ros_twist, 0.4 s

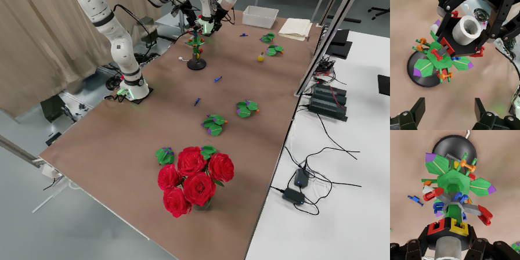R 191 -23 299, 45 19 -87, -40 92 -1, 59. L 274 34 291, -54 7 -84, -59 69 43, 73. Camera 859 -1159 866, -32 51 -80, 86 50 -3

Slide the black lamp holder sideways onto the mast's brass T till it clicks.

right_twist: {linear: {x: -0.014, y: 0.001, z: 0.000}, angular: {x: 0.01, y: -0.03, z: -0.01}}
right_gripper: {position: 0.019}
left_twist: {linear: {x: 0.000, y: 0.000, z: 0.000}, angular: {x: 0.00, y: 0.00, z: 0.00}}
left_gripper: {position: 0.073}
